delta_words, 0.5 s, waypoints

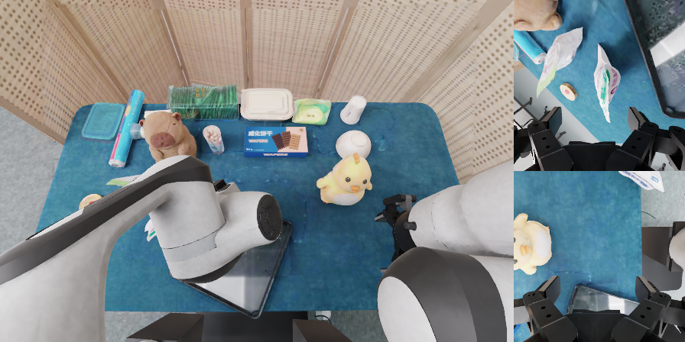R 238 466 32, 1 100 -4, -8 -4 -100, 85. L -203 598 103, -68 72 12, 46 55 -69, 76. Camera 765, 0 93 36, 100 0 0

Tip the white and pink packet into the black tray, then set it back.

done
